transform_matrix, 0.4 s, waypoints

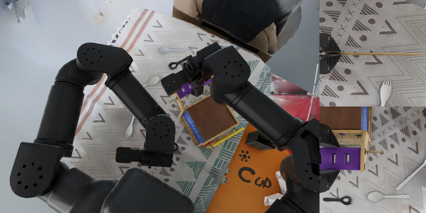R 451 50 179, 0 -1 -100, 52 86 -1, 44. L 168 51 68, -2 0 -100, 91 42 -2, 4. Camera 164 18 1035, 19 11 -98, 49 -87 0
right matrix: -0.856 0.516 -0.001 0.451 0.516 0.856 -0.007 0.050 -0.003 -0.007 -1.000 0.179; gripper: 0.044
left matrix: -0.416 0.909 -0.019 0.168 0.909 0.417 -0.002 0.051 0.006 -0.018 -1.000 0.068; gripper: 0.004

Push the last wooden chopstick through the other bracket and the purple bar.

right matrix: -0.857 0.515 0.000 0.451 0.515 0.857 -0.008 0.050 -0.004 -0.006 -1.000 0.179; gripper: 0.000
left matrix: -0.736 0.650 -0.190 0.192 0.677 0.718 -0.164 0.102 0.030 -0.249 -0.968 0.079; gripper: 0.000
